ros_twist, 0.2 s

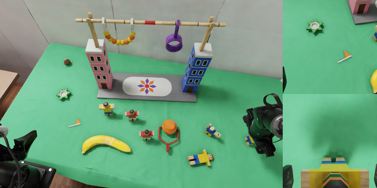R 302 -430 59, 11 -33 -94, -95 -32 0, 84. L 99 302 240, 80 -1 -61, 2 -100 4, 100. Camera 10 -66 724, 49 11 -86, 21 -98 0

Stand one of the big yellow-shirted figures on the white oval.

right_twist: {linear: {x: -0.003, y: -0.003, z: 0.000}, angular: {x: 0.01, y: 0.02, z: -0.01}}
right_gripper: {position: 0.042}
left_twist: {linear: {x: 0.000, y: 0.000, z: 0.000}, angular: {x: 0.00, y: 0.00, z: 0.00}}
left_gripper: {position: 0.100}
